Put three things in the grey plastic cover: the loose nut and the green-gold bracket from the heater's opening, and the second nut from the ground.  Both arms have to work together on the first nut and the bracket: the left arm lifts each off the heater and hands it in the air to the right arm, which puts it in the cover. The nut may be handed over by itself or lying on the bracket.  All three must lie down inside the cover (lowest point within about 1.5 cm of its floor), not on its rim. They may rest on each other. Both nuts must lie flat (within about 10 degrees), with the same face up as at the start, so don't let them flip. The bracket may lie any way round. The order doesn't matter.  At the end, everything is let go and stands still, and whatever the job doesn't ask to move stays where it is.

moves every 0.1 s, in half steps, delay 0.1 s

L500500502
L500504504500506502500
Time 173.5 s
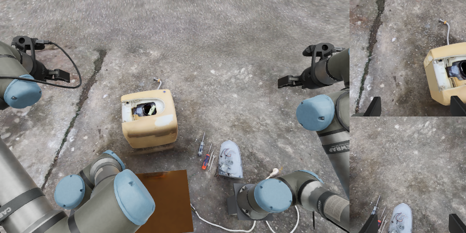C559 R607639365502589546600498498088 L381638368500588547600499502087

L500508510500512504500
L503514516498520508500
L503518524498524510500
L505524528497530512500
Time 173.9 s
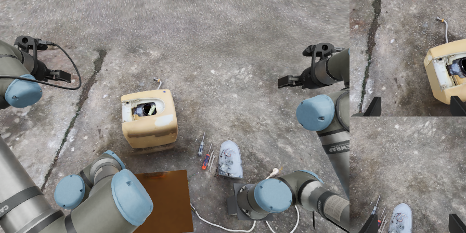C559 R607639365502589546600498498088 L381639370501588547600502493087

L505528532499536514500
L510532536497542516500
L514536539499548518500
L518542543497552520500
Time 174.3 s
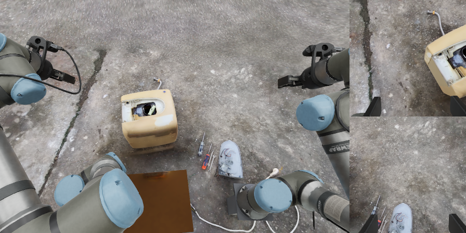C559 R607639365502589546600498498088 L382644376504589545595511470087

L522546547499556522500
L526552549499558524500
L532556551499562524500
L536560550499566526500
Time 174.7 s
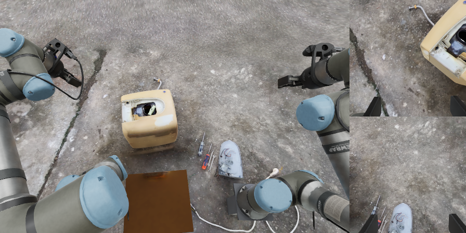C559 R607639365502589546600498498088 L386653385506590543576524439087

L542564550499568526500
L548568548499570526500
L556570547499572526500
L560572545501574528500
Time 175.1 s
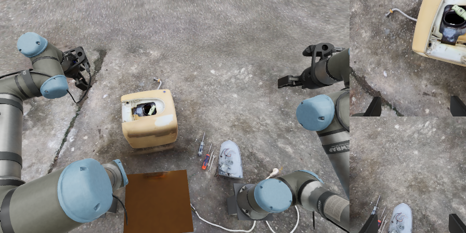C559 R607639365502589546600498498088 L394664394509592539538533413087

L566576543503576528500
L570580537503578528500
L576580533501578528500
L577582526503576528500
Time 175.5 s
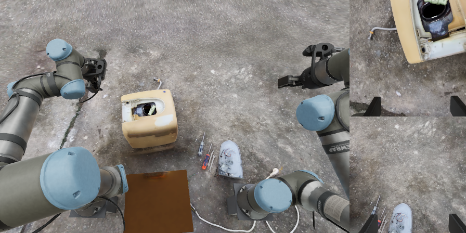C559 R607639365502589546600498498088 L407678402511593536486537408087

L581582522503576526500
L583582516503576526500
L583580512503576526500
L582580504505574524500
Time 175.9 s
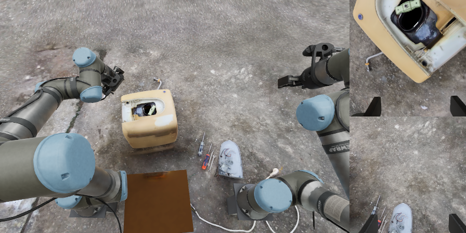C559 R607639365502589546600498498088 L422692406512594532439532428087

L582578500505572524500
L580576494505568522500
L578572490505566522500
L573570487505564520500
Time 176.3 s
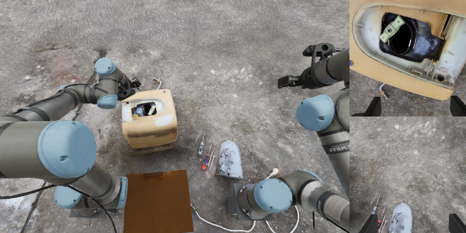C559 R607639365502589546600498498088 L436706406512595530410523464087

L571566485505560520500
L563562481505556518500
L559556479505552516500
L553550480505548514500
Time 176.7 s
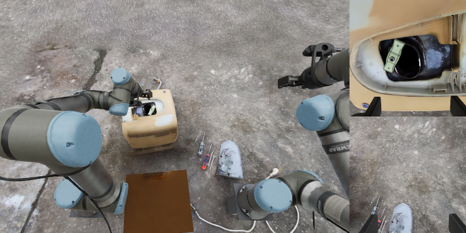C559 R607639365502589546600498498088 L449718403512595529401512501087

L547544480505542514500
L541540480505536512500
L533534482502530510500
L527528487502524508500
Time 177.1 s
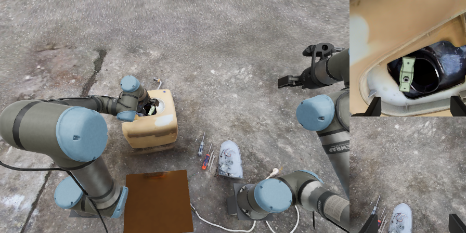C559 R607639365502589546600498498088 L458726399512595529404503527087

L520520489502518506500
L512512493502510504500
L504506496
hold
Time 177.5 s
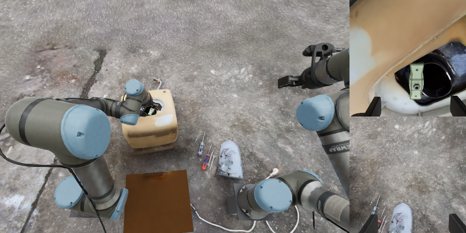C559 R607639365502589546600498498088 L461729398511595529407500537087

hold
hold
hold
L496510496498500500460
L492516494500502500460
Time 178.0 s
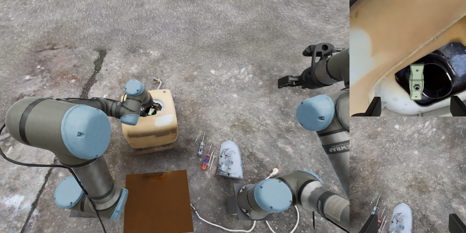C559 R607639365502589546600498498088 L461729398511595529407500537087

L490522492500502500460
L490524494500502500460
L494526498500500498475
L496526500500500498486
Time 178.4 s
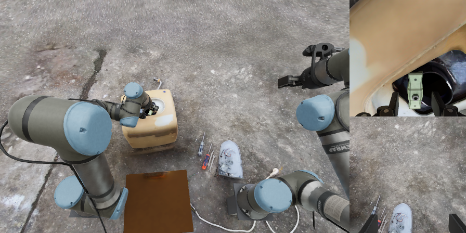C559 R607639365502589546600498498088 L460732397511595529408499538046

L500520500
L500514500
L500508500
L500506500
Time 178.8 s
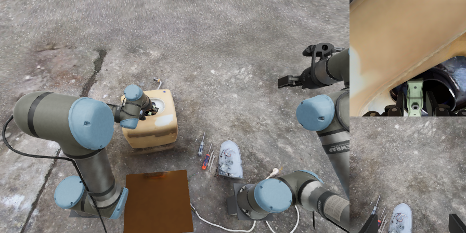C559 R607639365502589546600498498088 L459736397512595529408500538032

L498504500
L500504500
L500502500500500500468
L500502500500500500468
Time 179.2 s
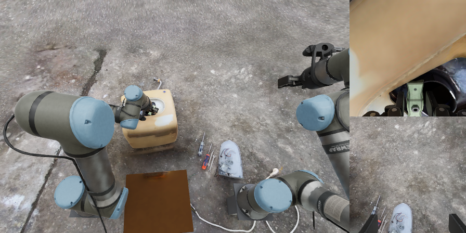C559 R607639365502589546600498498088 L459737397512595529408500538031

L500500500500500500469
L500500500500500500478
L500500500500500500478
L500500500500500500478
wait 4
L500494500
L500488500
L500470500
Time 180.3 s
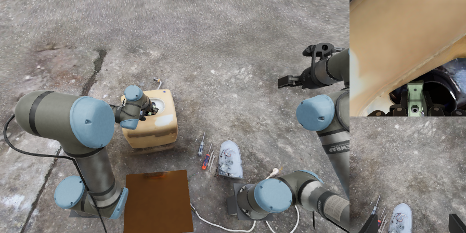C559 R607639365502589546600498498088 L459737396512595529408500538022

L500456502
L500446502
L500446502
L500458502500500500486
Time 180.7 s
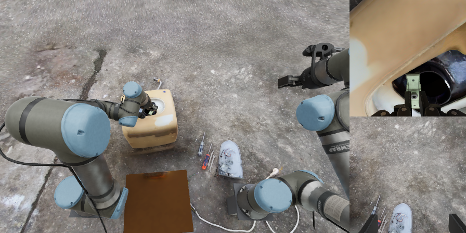C559 R607639365502589546600498498088 L459730396512595528408500538008

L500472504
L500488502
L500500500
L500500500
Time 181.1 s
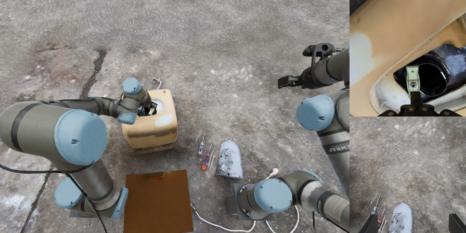C559 R607639365502589546600498498088 L459725396512595528408500538000

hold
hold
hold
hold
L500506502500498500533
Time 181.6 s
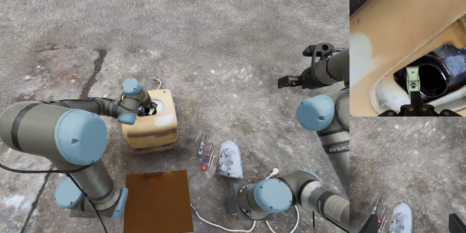C559 R607639365502589546600498498088 L459726396512595528408500538000

L502516504500496500533
L502518504500496500532
L502518502500496500520
L500516502500496500508
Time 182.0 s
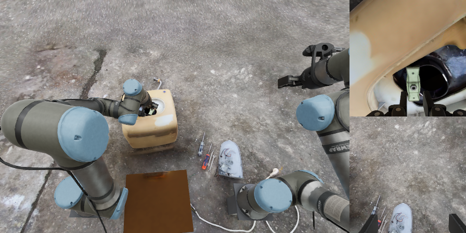C559 R607639365502589546600498498088 L459728397512595529407500536028

L502520502500494500500
L502514500
L502514498
L500514498
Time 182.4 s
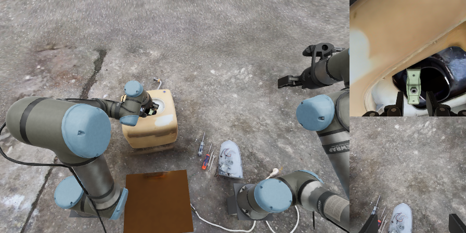C559 R607639365502589546600498498088 L460730397511595529406500534032

L500516500
L500516500
L500512500
L500512498
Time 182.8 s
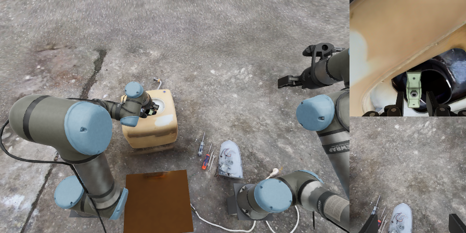C559 R607639365502589546600498498088 L460732398511595529406500534032

L500510498
L500512498
L500510498
L500510498
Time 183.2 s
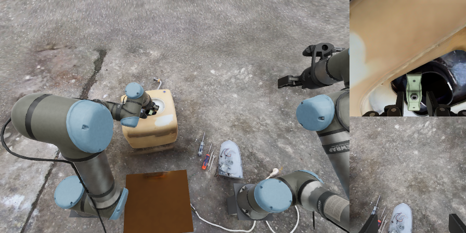C559 R607639365502589546600498498088 L460733398511595529406500534032

L500510498
L500510498
L500510498
L500508498
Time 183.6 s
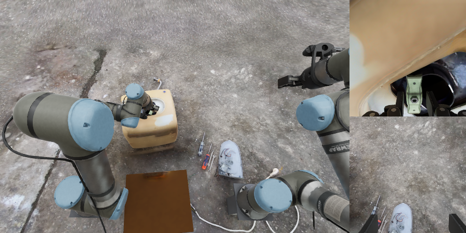C559 R607639365502589546600498498088 L460735398511595529406500534032

L500508498
L500508498
L500508498
L500508498
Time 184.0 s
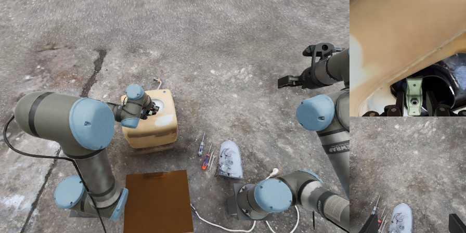C559 R607639365502589546600498498088 L460735398511595529406500534032

L500508498
L500508498
L500506498
L500506498
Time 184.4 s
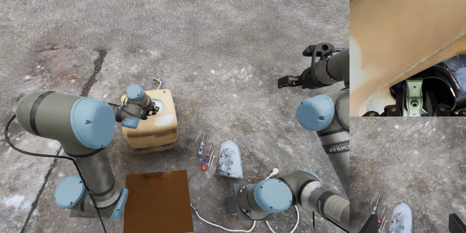C559 R607639365502589546600498498088 L460736398511595529406500534032

L500504498500498500467
L500504498500498500467
L500502498500500500468
L500502500500500502478
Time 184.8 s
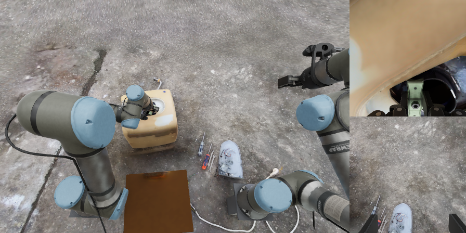C559 R607639365502589546600498498088 L460737398511595529406500533022

L500502500500500500478
L500502500500500500478
hold
hold
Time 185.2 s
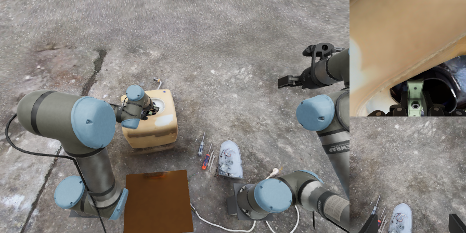C559 R607639365502589546600498498088 L460737398511595530406500534022

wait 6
L498498500
L498496500
L498490502
L498484504
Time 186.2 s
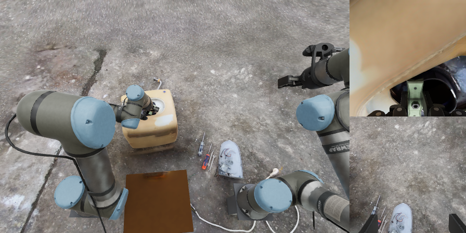C559 R607639365502589546600498498088 L460737397511595529406500534022

L498478508
L498480508
L500486506
L500492504
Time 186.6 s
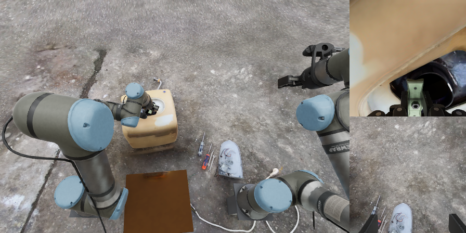C559 R607639365502589546600498498088 L460734398511595529406500534022

L500496502
L500496502
L500496502
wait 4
L500486500
L500474500
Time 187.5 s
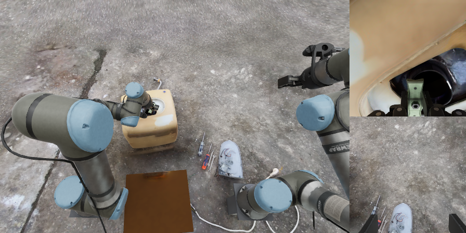C559 R607639365502589546600498498088 L460733398511595529406500534022

L510452498500510500490
L520440497500520500490
L550434492500534500490
L570438489500540500490
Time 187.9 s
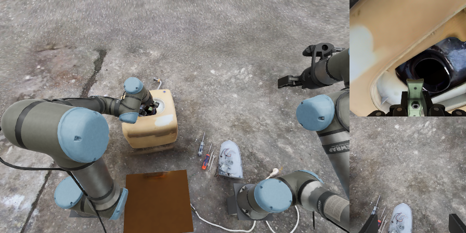C559 R607639365502589546600498498088 L462724398513595529409500541022

L587442484500544500490
L587444484500544500490
L589446482500546500490
L589446484500546500490
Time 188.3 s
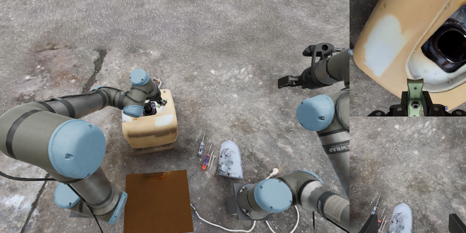C559 R607639365502589546600498498088 L477713396520595524423500564022

L591446484500546500490
L591446484500544500490
L589450482498544502490
L587450484498544502490
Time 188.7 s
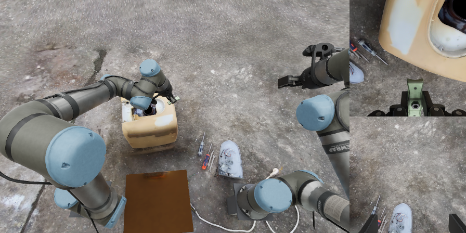C559 R607639365502589546600498498088 L494703393526595518445500583022

L579456484498546500490
L571460487500546500490
L554472489500538500490
L540480492500528500490
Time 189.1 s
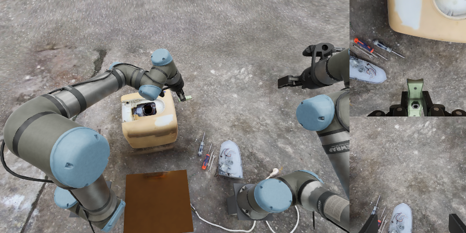C559 R607639365502589546600498498088 L508694390530595509471500596022

L518494495498514500490
L508500498500506500490
L500504498
L502504498
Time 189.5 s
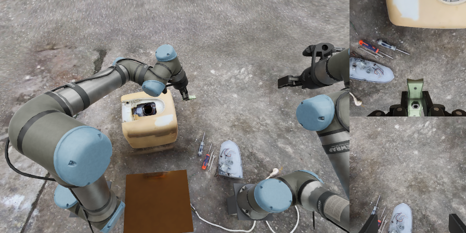C559 R607639365502589546600498498088 L511692390530595507479500598022

hold
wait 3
R498500502
R490504506498504504500
R479508517496508508500
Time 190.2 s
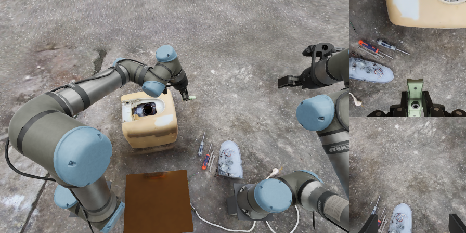C559 R607639365502589545600499498088 L511692389530595507480499598022

R465512526495514514500
R453516532495516516500
R444522539493522520500
R434528543491524522500
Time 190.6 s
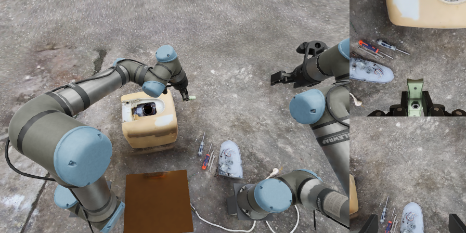C559 R600642370498591542599507489088 L511693389530595507480500598022

R426532545487528525500
R416536546485530527500
R408540548481534527500
R402544547479538527500
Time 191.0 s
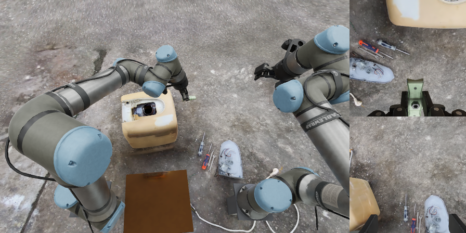C559 R586648378491593536593521470088 L511693389530595507480500598022

R398548545477540527500
R394552541477540525500
R392556537475540523500
R389558531473540521500
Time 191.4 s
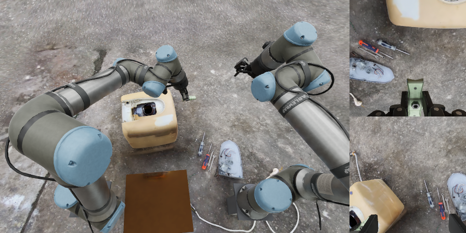C559 R568657386483595525578529445088 L511693389530595507480500598022

R389560525471542521500
R391560521471542519500
R395560517471540515500
R400560513471538513500
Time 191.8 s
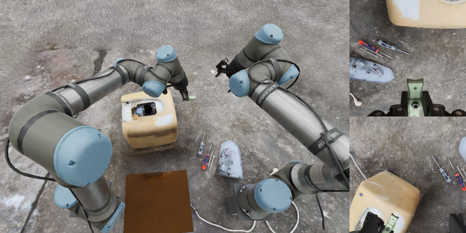C559 R548668390476596513557525421088 L511693389530595507480500598022

R406560506470536511500
R414556502472534509500
R420552500474530507500
R430546499478526505500
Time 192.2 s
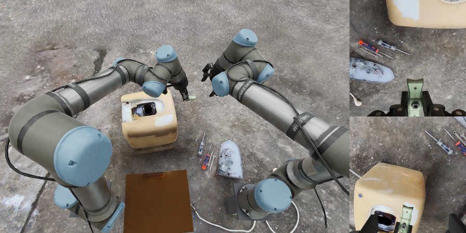C559 R531679391471596502535512407088 L511693389530595507480500598022

R440540497482524503500
R452532496484520503500
R464522496488514503500
R478514499492508502500
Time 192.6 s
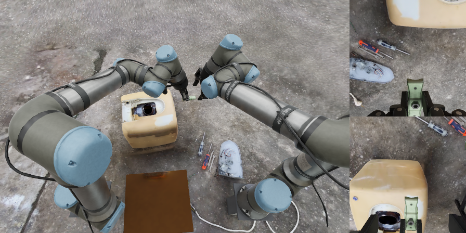C559 R521686391469595495521502402088 L511693389530595507480500598022

R490506500
hold
hold
hold
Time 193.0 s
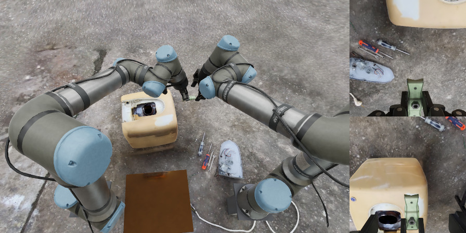C559 R519688391468594494519500402088 L511693389530595507480500598022

hold
R498504500500498500468
R498510500500496500468
R496512500500496500470
R498512500500498500486
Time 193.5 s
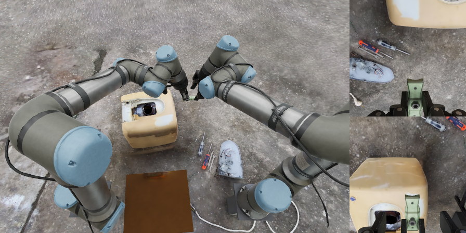C559 R518688391468594493520500402063 L511693389530595507480500598022

R498510498
R500510498500498498486
R500510498500498498486
R502510498500500498487
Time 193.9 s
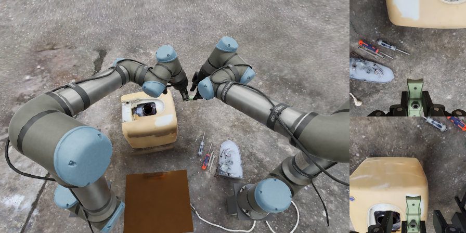C559 R518690391468595493521500402048 L511693389530595507480500598022

R500510498
R502510498
R502508498
R502506498500500500492
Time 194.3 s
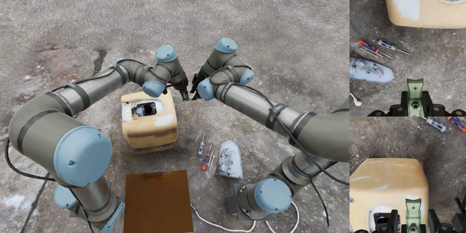C559 R518691391468595493521500402042 L511693389530595507480500598022

R502508498500500500492
R500508498500500500493
R500508498
R502508498
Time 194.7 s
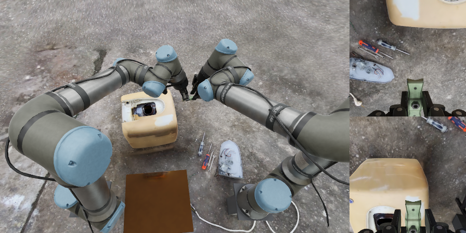C559 R518692391468595494521500402034 L511693389530595507480500598022

R502508498
R502506498
R500506500
R500508498
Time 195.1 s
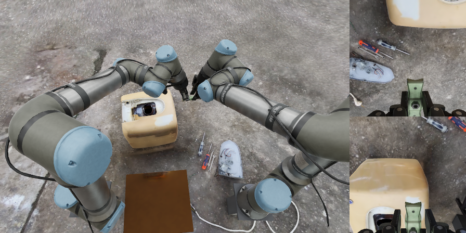C559 R518693391468595494521500402034 L511693389530595507480500598022

R502508498
R502506498498500500466
R502504498498500500466
R502504500500500500468
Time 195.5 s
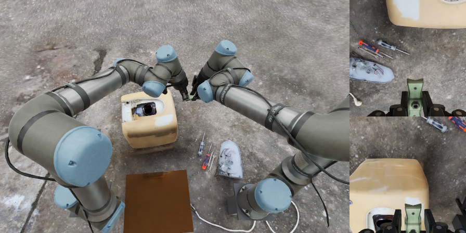C559 R518694391468595493521500402027 L511693389530595507480500598022

R500502500500500500479
R502502500500500500479
R502502500500500500479
R502502498
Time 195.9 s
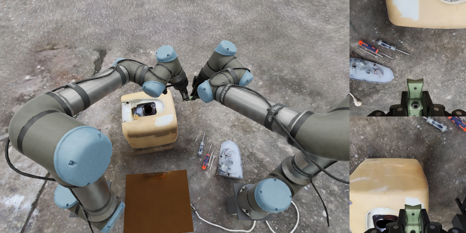C559 R518694391468594493521500402021 L511693389530595507480499598022

R502502500 L500500500498500500528
R502500500 L500498500498500500528
L498498500500500500538
L498500502502500500530
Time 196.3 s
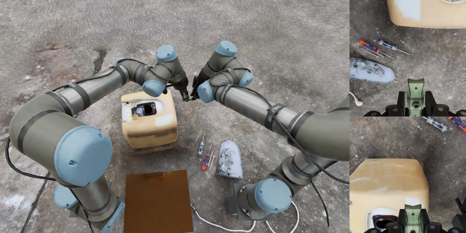C559 R518694391468594493521500402021 L511693389530595506480500598035

L490480500500500500530
L484458499500500500518
L456428492500500500524
L435414487500500500514
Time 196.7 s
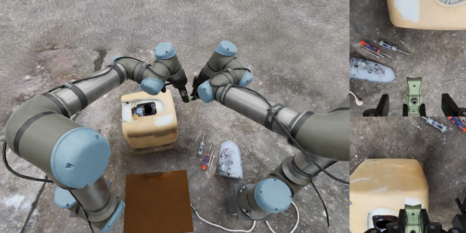C559 R518694391468594493521500402021 L509688389530595506480500598070

L413408482500500500516
L409412480500500500505
L425432483
L445450489
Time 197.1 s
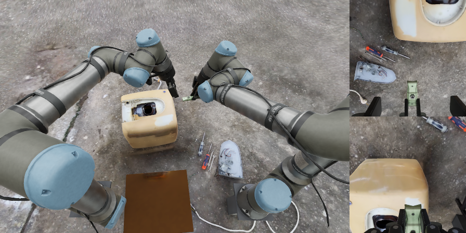C559 R518694391468594493521500402021 L494673386530595506480500598087

L474476495
L488488499
hold
hold
